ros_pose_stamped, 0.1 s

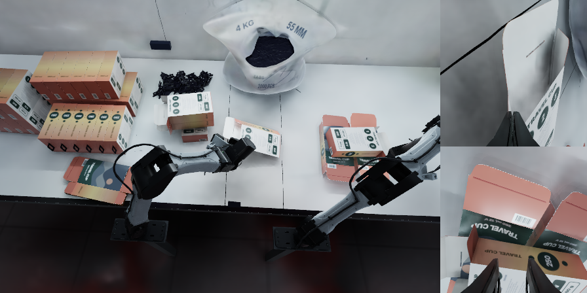R 259 -617 177, 13 6 -99, -32 95 1, 22. L 353 -47 90, 77 -10 -63, 55 -37 74, 2. Camera -171 -16 987, 49 3 -87, 5 -100 -1
right_pose: {position: {x: 0.2588, y: -0.6166, z: 0.1771}, orientation: {x: -0.159, y: 0.985, z: 0.018, w: 0.066}}
right_gripper: {position: 0.0221}
left_pose: {position: {x: 0.3527, y: -0.0473, z: 0.0902}, orientation: {x: 0.760, y: 0.486, z: 0.331, w: 0.278}}
left_gripper: {position: 0.0018}

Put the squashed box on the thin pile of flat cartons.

right_pose: {position: {x: 0.2587, y: -0.6165, z: 0.1772}, orientation: {x: -0.159, y: 0.985, z: 0.018, w: 0.066}}
right_gripper: {position: 0.0224}
left_pose: {position: {x: 0.3392, y: -0.0373, z: 0.0585}, orientation: {x: 0.786, y: 0.457, z: 0.324, w: 0.260}}
left_gripper: {position: 0.0000}
